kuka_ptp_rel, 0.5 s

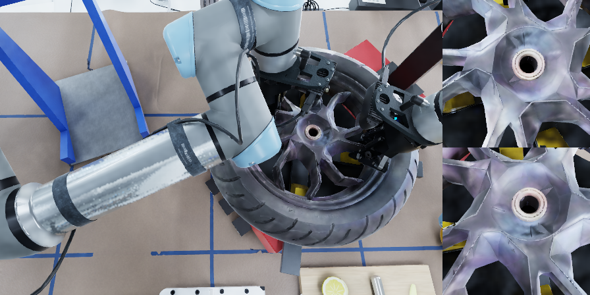R joints 47 -85 123 -79 124 -5, 405 -325 212, 6 21 -98, 91 -41 -3, 24. L joints -36 -164 -66 -88 -124 53, 493 -148 225, -11 -16 -98, -86 51 1, 24. Camera 211 -19 794, 33 -2 -94, -3 -100 1

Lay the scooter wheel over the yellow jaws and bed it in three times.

R: PTP_REL {A1 -1.10, A2 0.20, A3 1.11, A4 -1.89, A5 -2.39, A6 0.95}
R: GRIP(28.5)
L: PTP_REL {A1 -0.26, A2 0.82, A3 -0.47, A4 -0.63, A5 -0.54, A6 1.20}
L: GRIP(28.6)
